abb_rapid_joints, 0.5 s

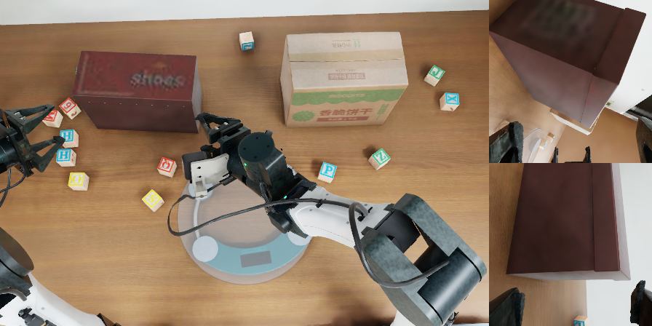R joints 41 107 51 36 -2 -71, 386 92 136, 69 64 -34, 47 -3 88, 67. L joints 39 116 80 -40 68 -31, 412 384 144, 65 -66 -37, 46 -3 89, 68. Camera 34 30 895, 36 -1 -93, -4 -100 0
T_ROB_R: MoveAbsJ [40.5,107.3,51.3,35.9,-1.6,-71.0], vmax, fine, tool0;
T_ROB_R: g_MoveTo 66.9;
T_ROB_L: MoveAbsJ [39.0,116.0,80.0,-40.5,67.7,-31.5], vmax, fine, tool0;
T_ROB_L: g_MoveTo 68.1;

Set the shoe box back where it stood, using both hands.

Stop;
